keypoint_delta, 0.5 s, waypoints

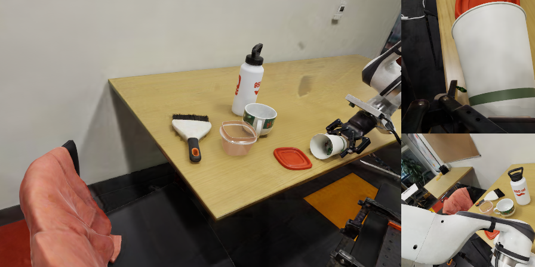R 534 514 783, -65 70 -28, -37 3 93, 85. Camera 534, 7 54 84, 99 -12 0

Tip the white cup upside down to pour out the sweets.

R499494504472497552512491452
